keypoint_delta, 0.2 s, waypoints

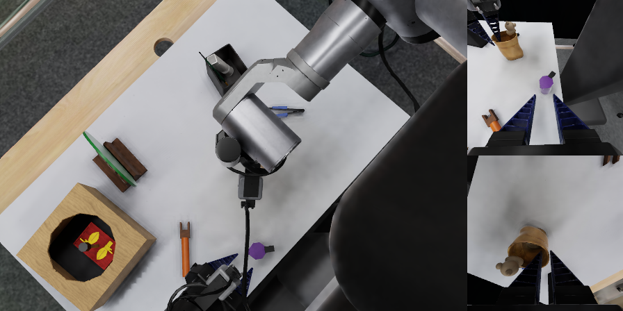R 27 928 169, 0 100 0, -100 0 3, 18. L 16 929 -61, 57 60 56, 73 -5 -68, 38. Camera 995, 0 99 16, 100 0 0

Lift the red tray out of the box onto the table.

R498499500503500499494500500 L503436506486518495486529479
